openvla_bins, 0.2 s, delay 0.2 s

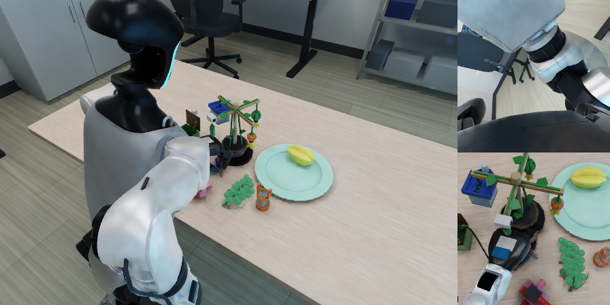R -149 271 569, -83 -4 56, 50 41 77, 95, tips -40 25 131, -44 135 125, -59 42 53. L -28 50 943, 38 82 42, 90 -43 2, 11, tips 23 75 116, 23 93 118, 54 44 49. Camera 694, 0 -73 -68

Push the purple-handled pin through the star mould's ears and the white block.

128 128 128 128 128 128 255 128 128 128 128 128 128 128 128 128 128 128 128 128 128 128 44 128 127 128 128 128 128 128 128 128
